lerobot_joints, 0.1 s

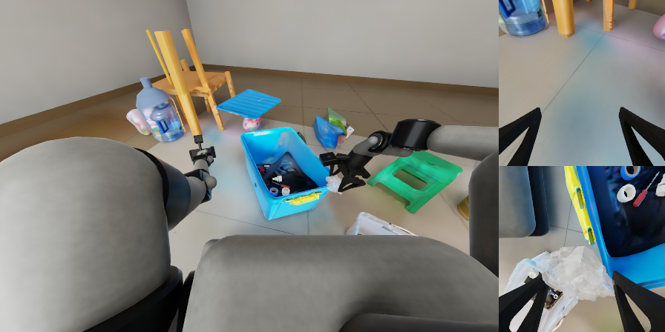R joints -43 90 -49 -133 10 29 -66, 382 -257 341, -7 19 -98, 100 -3 -8, 72. L joints -30 -3 28 -40 -8 7 -2, 718 346 206, 85 24 -47, 27 -96 0, 89. Torso joints 15. Base. Camera 63 59 751, 70 1 -71, 1 -100 -1
{"right_j1.pos": -43.2, "right_j2.pos": 90.5, "right_j3.pos": -49.3, "right_j4.pos": -133.3, "right_j5.pos": 9.8, "right_j6.pos": 28.8, "right_j7.pos": -66.0, "right_grip.pos": 79, "left_j1.pos": -29.6, "left_j2.pos": -2.8, "left_j3.pos": 27.8, "left_j4.pos": -40.2, "left_j5.pos": -8.4, "left_j6.pos": 6.7, "left_j7.pos": -2.5, "left_grip.pos": 99, "t1.pos": 15.1, "forward.pos": 0.0, "left.pos": 0.0, "turn_left.pos": 0.0}

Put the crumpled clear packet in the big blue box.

{"right_j1.pos": -44.2, "right_j2.pos": 84.2, "right_j3.pos": -48.2, "right_j4.pos": -134.1, "right_j5.pos": 5.3, "right_j6.pos": 35.0, "right_j7.pos": -68.6, "right_grip.pos": 37, "left_j1.pos": -29.6, "left_j2.pos": -2.8, "left_j3.pos": 27.8, "left_j4.pos": -40.2, "left_j5.pos": -8.4, "left_j6.pos": 6.7, "left_j7.pos": -2.5, "left_grip.pos": 99, "t1.pos": 15.1, "forward.pos": 0.0, "left.pos": 0.0, "turn_left.pos": 0.0}
